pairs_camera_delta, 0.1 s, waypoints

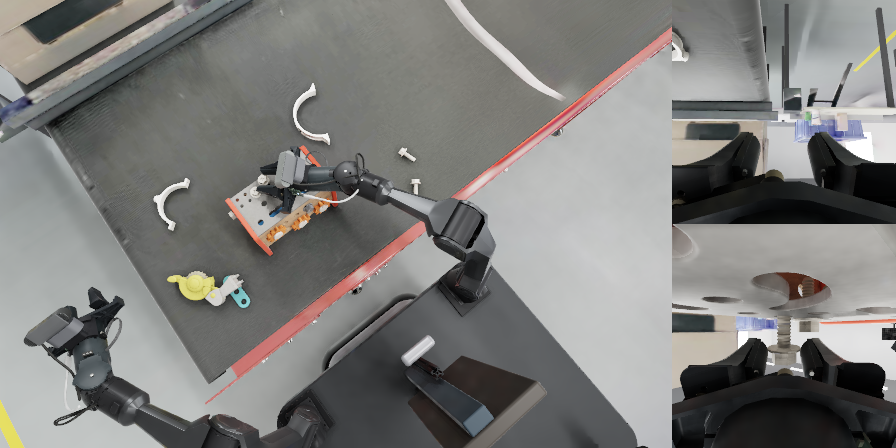R -173 -107 883, -93 -3 37, -12 97 -23, 29. L -553 173 790, -56 -53 63, -77 62 -15, 38. Camera 1021, 1 -23 -97

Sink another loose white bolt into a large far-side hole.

R: position x=+0 y=+4 z=+9 rotation rx=-0.4 ry=+0.0 rz=-1.3 grip=-29 | L: position x=+0 y=-1 z=+0 rotation rx=+0.2 ry=+0.1 rz=+0.1 grip=+1
